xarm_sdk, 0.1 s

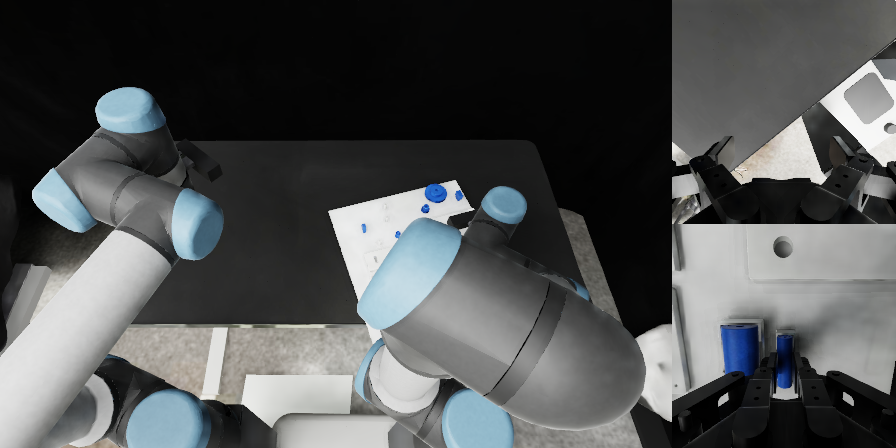R 355 -333 44, 0 0 -100, 28 -96 0, 13. L 326 253 288, -4 2 -100, -66 -75 1, 85. Camera -81 -32 942, 54 1 -84, 0 -100 -1
right.set_servo_cartesian([355.4, -332.8, 43.8, 179.9, -0.1, 16.4])
right.set_gripper_position(134)
left.set_servo_cartesian([326.0, 252.8, 288.2, 179.4, 2.4, -41.3])
left.set_gripper_position(849)

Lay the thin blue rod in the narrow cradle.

right.set_servo_cartesian([355.1, -332.8, 41.0, 179.9, 0.0, 16.3])
right.set_gripper_position(3)
left.set_servo_cartesian([326.0, 252.8, 288.1, 179.4, 2.4, -41.3])
